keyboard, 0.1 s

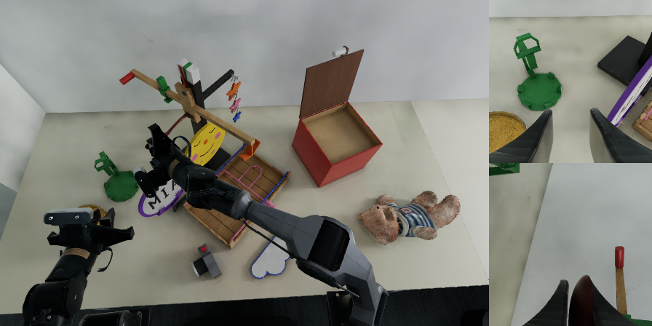R -215 595 379, -63 36 69, -18 -93 32, 9. L -308 625 208, -7 56 82, 100 1 7, 24. Camera 895, 2 88 48, 100 -2 0

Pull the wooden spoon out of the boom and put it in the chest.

R> a2 s3 x9 L> x1
